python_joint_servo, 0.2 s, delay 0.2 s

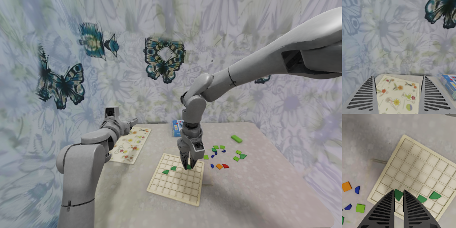R joints 41 -18 -133 -90 -7 36 46, 316 -57 40, 1 -1 -100, -23 97 -2, 22. L joints 75 -2 -1 -141 1 66 4, 481 266 192, 93 9 -34, 10 -100 0, 119. Base. Camera -121 24 581, 86 0 -51, 0 -100 -1
right.servo_j([0.712, -0.311, -2.326, -1.574, -0.114, 0.631, 0.808])
right.gripper.move(0.022)
left.servo_j([1.310, -0.037, -0.024, -2.467, 0.020, 1.157, 0.061])
left.gripper.move(0.119)
base.move(0.000, 0.000, 0.000)

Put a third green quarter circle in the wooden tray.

right.servo_j([0.679, -0.292, -2.312, -1.574, -0.099, 0.597, 0.827])
right.gripper.move(0.017)
